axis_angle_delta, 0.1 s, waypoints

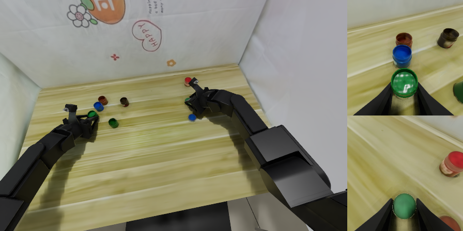R 624 -46 16, 47 59 -66, 78 -62 1, 35. L 533 368 20, 83 -23 -51, -26 -97 1, 34. Base. Camera 219 24 590, 49 0 -87, 0 -100 0

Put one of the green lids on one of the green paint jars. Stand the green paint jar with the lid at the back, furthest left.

right position: -0.5 1.1 1.8; rotation: 0.83 -0.54 -0.12 0.3; gripper: 2.5
left position: 0.1 -0.4 2.7; rotation: 0.94 -0.24 0.23 1.0; gripper: 2.2
base: 0.0 0.0 0.0
